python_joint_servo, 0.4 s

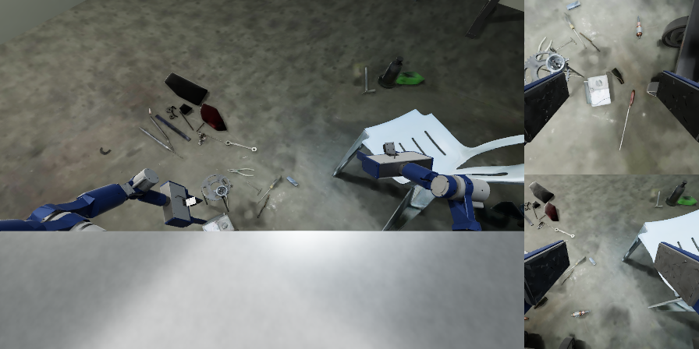R joints -103 75 100 -107 26 51 -14, 558 -367 698, 71 8 -70, 11 -99 1, 86. L joints -111 -90 115 -20 -60 37 95, 445 251 444, 9 -47 -88, -95 -31 7, 86. Torso joints 510. Base. Camera 115 0 1401, 46 0 -89, 0 -100 0
right.servo_j([-1.794, 1.311, 1.737, -1.864, 0.460, 0.889, -0.246])
right.gripper.move(0.086)
left.servo_j([-1.942, -1.574, 2.013, -0.351, -1.052, 0.652, 1.655])
left.gripper.move(0.086)
torso.move(0.510)
base.move(0.000, 0.000, 0.000)

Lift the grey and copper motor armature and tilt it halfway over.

right.servo_j([-1.786, 1.293, 1.737, -1.904, 0.483, 0.947, -0.250])
left.servo_j([-1.955, -1.558, 1.986, -0.326, -1.179, 0.713, 1.800])
torso.move(0.477)
